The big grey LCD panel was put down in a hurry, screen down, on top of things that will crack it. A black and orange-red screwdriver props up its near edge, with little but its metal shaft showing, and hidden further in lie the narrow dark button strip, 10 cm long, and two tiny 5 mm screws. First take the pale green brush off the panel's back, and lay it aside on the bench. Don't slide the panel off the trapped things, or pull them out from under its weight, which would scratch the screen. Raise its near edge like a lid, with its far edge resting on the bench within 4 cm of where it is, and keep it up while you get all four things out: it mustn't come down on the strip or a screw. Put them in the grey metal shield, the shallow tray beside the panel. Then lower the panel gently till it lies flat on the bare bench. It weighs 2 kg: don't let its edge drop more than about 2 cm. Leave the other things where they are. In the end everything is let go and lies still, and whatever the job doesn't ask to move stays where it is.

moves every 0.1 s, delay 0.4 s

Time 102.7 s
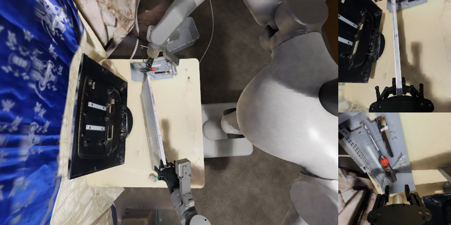C579 R470680354471596506489503401035e547577388 L495651227461570560592534521012e593625160

L522509505498500511490
L528512506497500514490e552488499
L532515507497500514490e555485503
L532516508497501513490
L531517509498501513490
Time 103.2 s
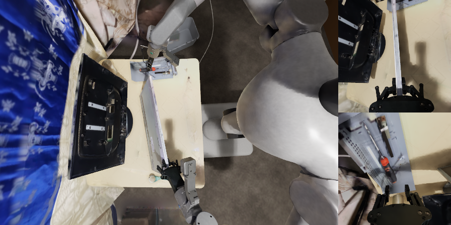C579 R470680354471596506489503401035e547577388 L499653228454567558588543520012e602624161

L531518510499501513490
L530519510499501513490
L529520510499501513490
L527521511499501513490
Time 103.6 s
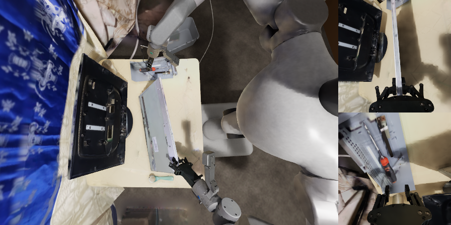C579 R470680353471596506489503401035e547577388 L509659229442560554578560518011e620619163

L525522511499501513490
L523524511500501511490
L522524510500501509490
L520525509501500506505
